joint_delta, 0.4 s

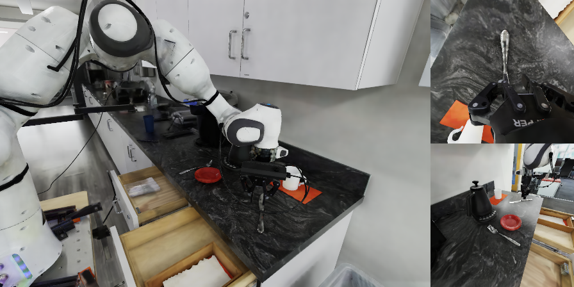R joints 10 44 -23 -98 22 137 -65, 652 -124 254, -3 -2 -100, -66 75 0, 38. Camera 176 -563 725, 51 78 -37, 84 -54 2

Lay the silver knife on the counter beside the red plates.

R457516513523519503404499
